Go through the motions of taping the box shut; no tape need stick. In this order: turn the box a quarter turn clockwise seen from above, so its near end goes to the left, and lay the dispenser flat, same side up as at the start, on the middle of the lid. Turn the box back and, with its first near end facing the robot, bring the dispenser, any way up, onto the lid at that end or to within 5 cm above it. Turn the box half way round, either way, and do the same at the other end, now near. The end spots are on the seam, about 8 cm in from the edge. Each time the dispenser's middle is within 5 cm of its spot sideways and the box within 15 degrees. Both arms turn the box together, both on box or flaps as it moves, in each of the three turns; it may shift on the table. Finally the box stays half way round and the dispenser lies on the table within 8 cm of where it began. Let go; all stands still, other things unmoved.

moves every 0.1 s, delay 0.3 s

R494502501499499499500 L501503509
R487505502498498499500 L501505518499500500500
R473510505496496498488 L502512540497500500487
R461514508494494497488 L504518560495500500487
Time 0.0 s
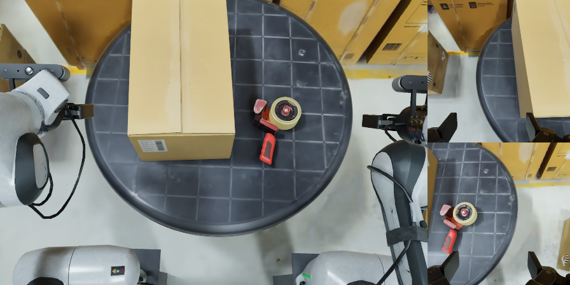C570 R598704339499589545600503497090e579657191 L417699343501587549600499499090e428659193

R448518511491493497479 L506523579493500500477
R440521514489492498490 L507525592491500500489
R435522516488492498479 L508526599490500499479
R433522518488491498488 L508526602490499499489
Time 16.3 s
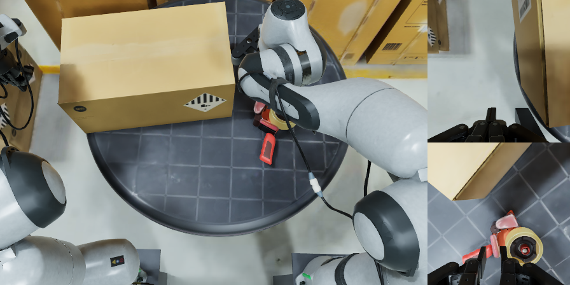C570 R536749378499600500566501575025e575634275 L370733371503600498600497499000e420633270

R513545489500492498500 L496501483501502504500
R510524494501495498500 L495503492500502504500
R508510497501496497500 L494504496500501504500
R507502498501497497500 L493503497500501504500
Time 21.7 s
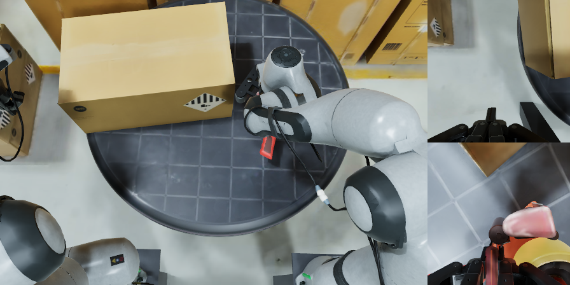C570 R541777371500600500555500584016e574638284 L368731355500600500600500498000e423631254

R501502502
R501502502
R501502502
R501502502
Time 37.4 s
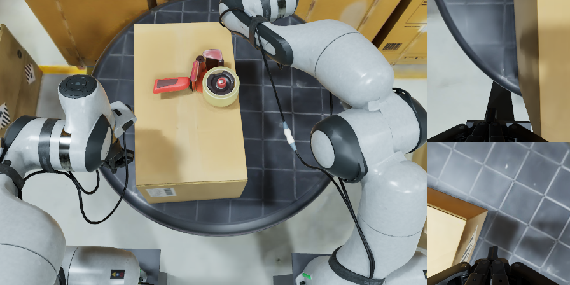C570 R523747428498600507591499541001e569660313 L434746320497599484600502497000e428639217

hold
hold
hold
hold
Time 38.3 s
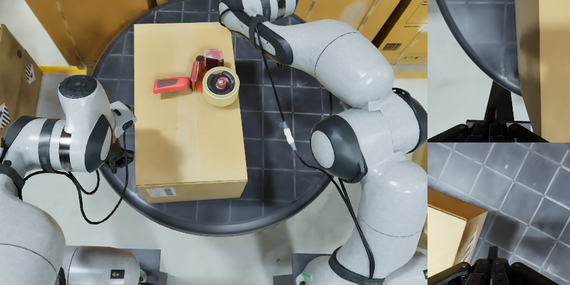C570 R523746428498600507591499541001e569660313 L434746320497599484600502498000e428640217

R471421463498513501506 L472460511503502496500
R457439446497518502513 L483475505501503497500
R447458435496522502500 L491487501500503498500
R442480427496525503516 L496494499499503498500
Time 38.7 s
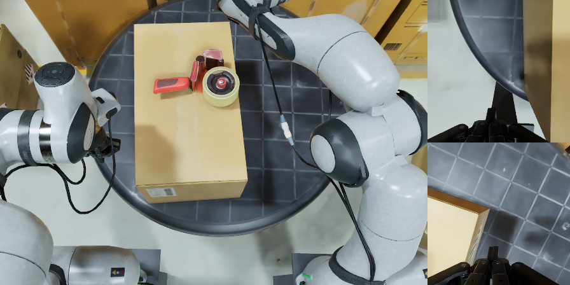C570 R521729425499600507594498535008e568657310 L426736325499599489600501501000e429640216

R442495423495526503508 L497497499498503498500
R447503423495526502515 L497497499498503498500
R452506426495525502507 L497497499498503498500
R465507442496519502509 L497497500499503498500
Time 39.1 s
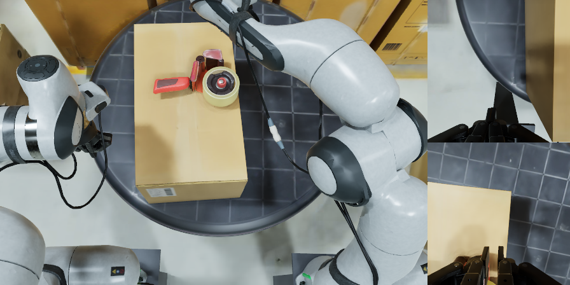C570 R507715411501600506599498515015e564651302 L424732326500600491600501501000e429641215

R476508457497514503500 L498498500
R488506475498508504500
R495504487498504505500
R498502493499502505500
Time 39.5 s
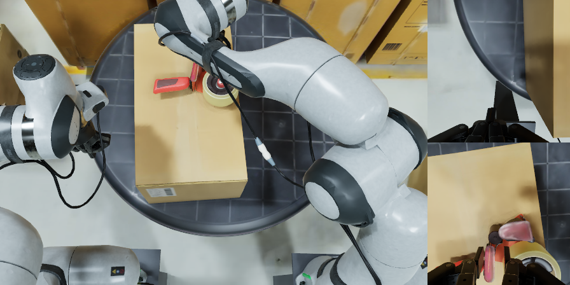C570 R490716391503600502599497489030e560647295 L423731326500599490600499499000e429641215

R498500494499501505500
R497499494499500505500
R497499494499500505500
R499498495499500503500
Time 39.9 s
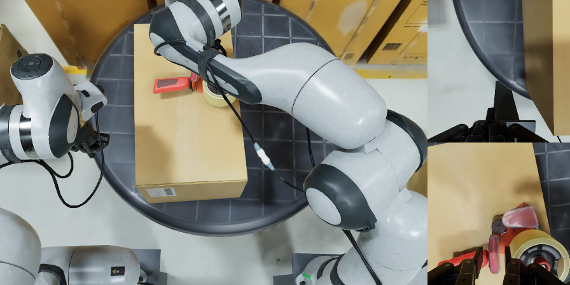C570 R487718387504600501598496483032e560646293 L423731326501599490600499498000e428641215

R500499496
R500499497
hold
hold
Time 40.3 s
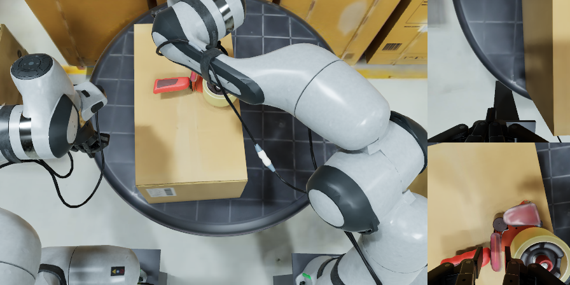C570 R487718386501600500598499482032e560645292 L423731326501599490600499498000e428641215

R499501501
R499501502
R499501502
R499501502
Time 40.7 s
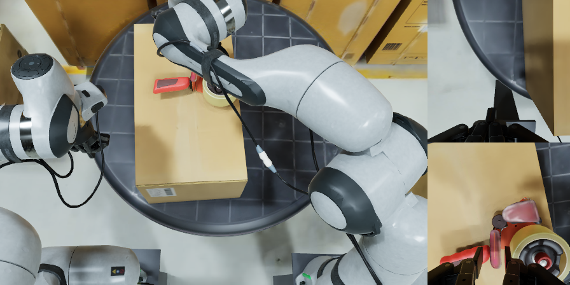C570 R487718385501600500598499482032e561644291 L423731326501599489600499498000e428641215

R498501502
R498501501
R498501501
R500504504
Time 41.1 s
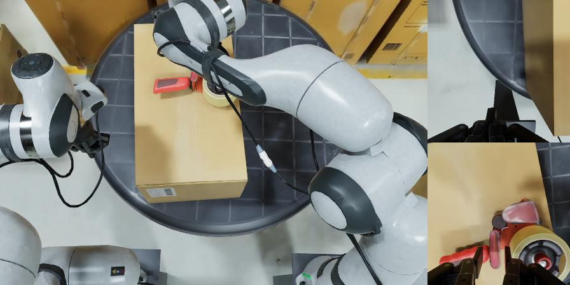C570 R487718385500600500598500483032e561644291 L423731326501599489600499498000e428640216

R502508506
R502518507
R502527506
R501534504
R501537502
R501530501
R502523501
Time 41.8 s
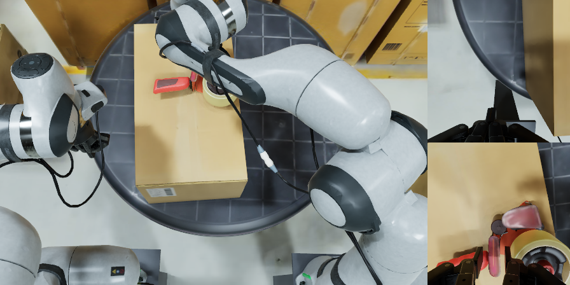C570 R487721386500600500598500483032e561645292 L423731326501599489600499498000e428640216

R502513501
R502505501
R502502502501499499468
R502501502501499499467
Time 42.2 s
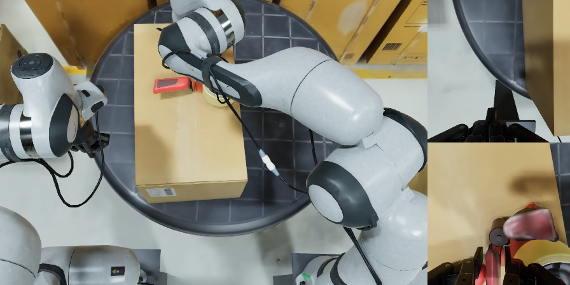C570 R487731386500600499598500483032e561646293 L423731326501599489600499498000e428640216

R502501502501499499469
R503501501501500499485
R503499501501500499485
R503497501501500499485
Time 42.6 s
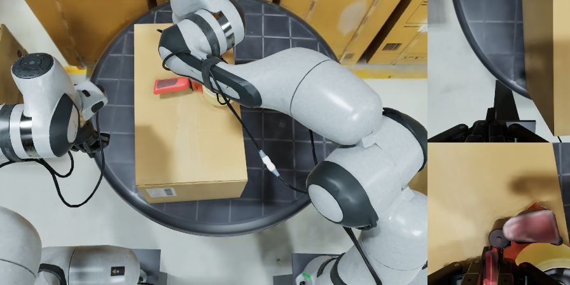C570 R487732386499600499599501483016e561646293 L423731326501599489600499498000e428640216

R503488501
R503480501
R501475491501493499490
R499470481501487499490
R495472461501475499490
R493476443501466499490
R492481429501460499490
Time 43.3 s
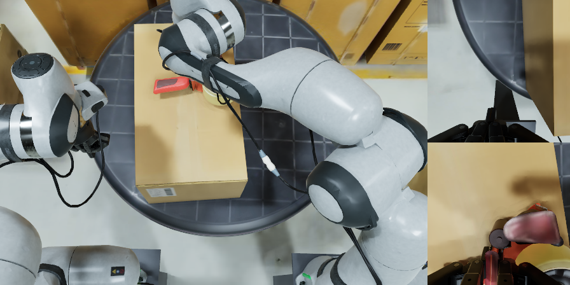C570 R486731386499600499599501487016e561645293 L423731326501599489600499498000e428640216

R493484421501457499490
R493486421501455500490
R494487423502455500490
R494487427502456501490
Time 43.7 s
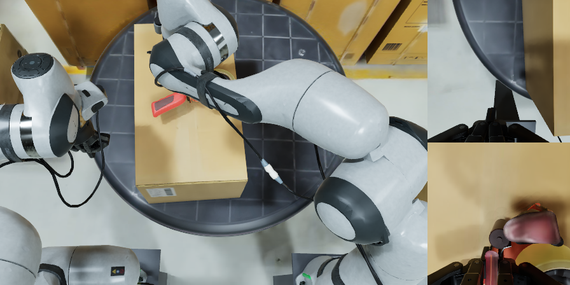C570 R481728372500600498597500522016e562641286 L423731326501599489600499498000e428640216

R494488430502457501490
R496490444502466501490
R498492457503474502490
R500498475503485502490
